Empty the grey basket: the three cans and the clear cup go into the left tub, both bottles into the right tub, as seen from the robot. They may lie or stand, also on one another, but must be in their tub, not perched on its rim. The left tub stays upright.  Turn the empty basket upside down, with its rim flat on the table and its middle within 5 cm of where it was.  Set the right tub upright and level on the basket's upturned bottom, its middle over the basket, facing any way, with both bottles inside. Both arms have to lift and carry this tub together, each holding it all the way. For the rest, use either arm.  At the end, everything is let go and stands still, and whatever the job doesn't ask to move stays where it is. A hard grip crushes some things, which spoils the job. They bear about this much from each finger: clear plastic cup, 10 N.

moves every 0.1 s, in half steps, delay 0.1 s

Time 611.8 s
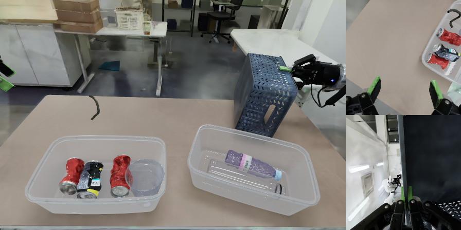C537 R602578421403492524492600502005e632515315 L402572371547587517548491413084e372517238

R562522486511502541495
R568524484511500541495
R565526486509498529495
R556524489507500523495
R545524491502500506495
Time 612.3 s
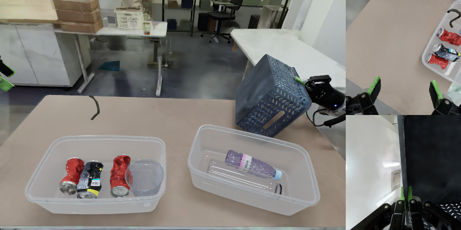C537 R618584417411461524462592510005e645527325 L402572371547587517548491413084e372517238

R539530490499500496495
R539536490497498487495
R542542490495498485495
R543552489494500484493
R541554489494500484491
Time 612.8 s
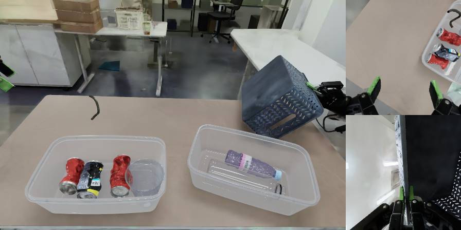C537 R629590414409465524467594509012e650532326 L402572371547587517548491413084e372517238

R535556491493500480489
R533558493495498478486
R529558494495500478524
R524554495494500481522
R513538497496500483521
